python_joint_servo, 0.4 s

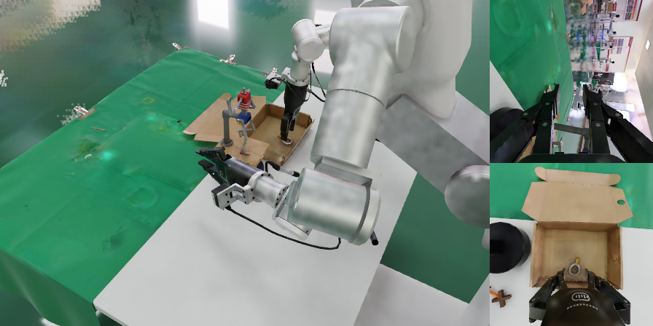R joints 39 33 -137 88 35 -78 123, 319 -223 49, 9 -2 -100, 6 -100 2, 54. L joints -3 -55 148 -94 104 47 35, 385 190 227, 91 -31 -27, 25 -11 96, 30. Camera -159 901 1033, 37 -63 -68, -86 -50 0
right.servo_j([0.680, 0.574, -2.397, 1.536, 0.604, -1.361, 2.150])
right.gripper.move(0.054)
left.servo_j([-0.049, -0.968, 2.588, -1.640, 1.821, 0.823, 0.618])
left.gripper.move(0.030)

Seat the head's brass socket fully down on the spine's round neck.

right.servo_j([0.666, 0.537, -2.414, 1.426, 0.583, -1.278, 2.121])
right.gripper.move(0.055)
